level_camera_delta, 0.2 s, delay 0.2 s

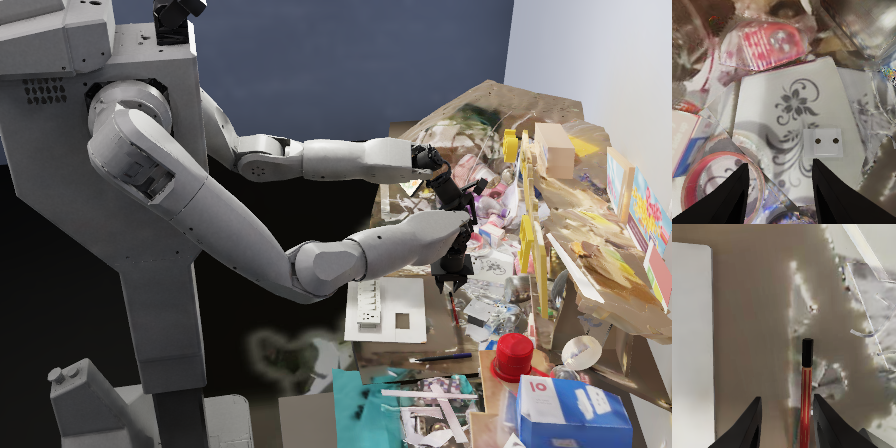R 280 1262 1557, 0 99 17, 100 0 3, 31. L 357 1189 1731, 59 76 -27, -42 1 -91, 39. Base. Camera 1307, 0 56 83, 100 0 0

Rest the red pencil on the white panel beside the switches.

R513497507500500498499 L498493508500500500501 B500500500
